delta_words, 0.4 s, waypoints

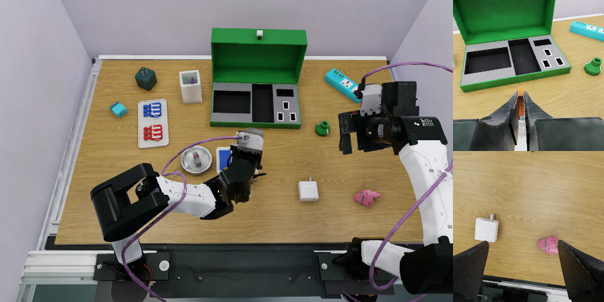R 342 742 448, -11 82 56, 98 0 19, 82. L 73 779 483, 23 0 97, 97 -1 -23, 5. Camera 947, 0 87 49, 100 0 0

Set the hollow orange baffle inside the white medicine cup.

R right 0 tipaway 0 open 1 L left 1 down 31 near 2 tipaway 0 close 5
